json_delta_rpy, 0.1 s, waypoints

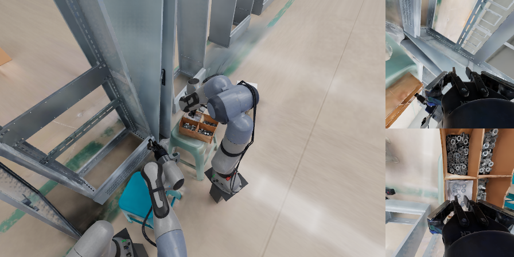R 449 -462 103, 0 0 -100, -53 85 0, 25. L 346 -87 241, 97 -5 -25, 24 51 83, 38. Camera -227 20 1208, 44 -31 -84, -58 -82 0

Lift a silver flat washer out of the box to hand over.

{"right": {"position": {"x": 0.0, "y": 0.0, "z": -0.1}}, "left": {"position": {"x": 7.5, "y": -11.0, "z": 8.8}, "rotation": {"roll": -0.1, "pitch": -2.5, "yaw": -0.1}}}
